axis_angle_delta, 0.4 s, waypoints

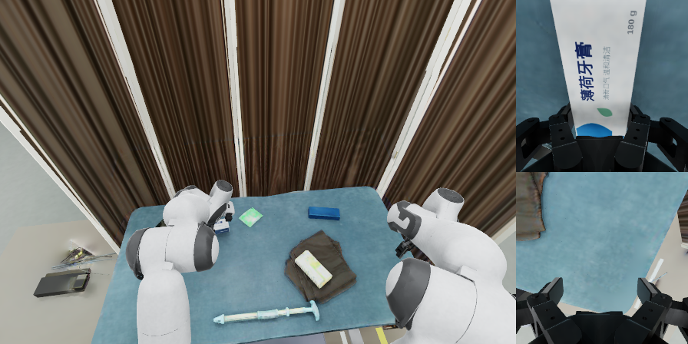R 407 -539 203, -1 0 -100, 40 -91 0, 85. L 638 278 47, 1 36 -93, -98 -20 -9, 55. Camera -77 33 1138, 71 -1 -71, -3 -100 -1

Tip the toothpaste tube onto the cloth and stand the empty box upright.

right rotation: -0.07 0.48 -0.87 0.1; gripper: 8.5
left position: -0.5 0.0 3.1; rotation: -0.21 -0.78 0.59 0.9; gripper: 5.5
